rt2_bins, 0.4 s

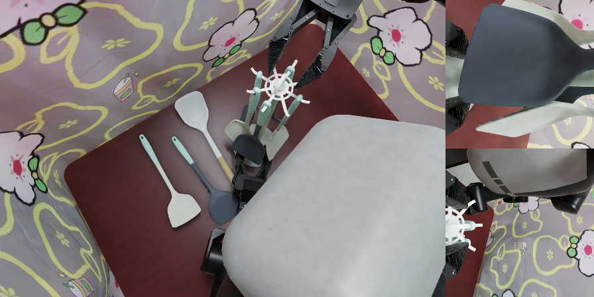R 294 -155 431, -36 85 -37, 92 39 1, 45. L 277 -137 45, 68 -68 -29, -71 -71 0, 47. Camera 156 59 873, 20 -13 -97, -54 -84 0

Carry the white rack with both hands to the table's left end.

0 127 131 125 128 128 128 133 134 124 126 128 128 128 128
